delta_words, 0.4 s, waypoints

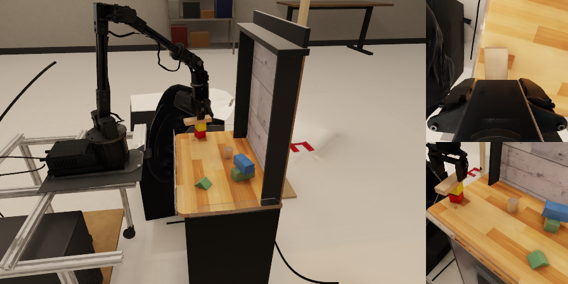R -51 372 830, 1 100 0, 36 -1 -93, 51. Camera 466, 0 50 86, 100 0 0

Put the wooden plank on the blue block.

R down 19 near 1 tipaway 0 close 2
